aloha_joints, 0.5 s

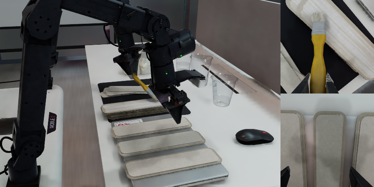R joints 13 100 82 -56 3 9, 376 -217 106, 24 1 -97, 8 -100 1, 80. L joints -36 104 86 -57 -1 7, 327 75 113, 19 -15 -97, -67 -74 -1, 22. Camera 143 -899 475, 19 90 -40, 98 -21 0
[-0.624, 1.809, 1.505, -0.995, -0.013, 0.129, 0.25, 0.232, 1.751, 1.436, -0.976, 0.054, 0.157, 0.91]

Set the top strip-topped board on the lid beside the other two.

[-0.585, 1.879, 1.604, -1.025, 0.015, 0.185, 0.00, 0.232, 1.751, 1.436, -0.976, 0.054, 0.157, 0.91]
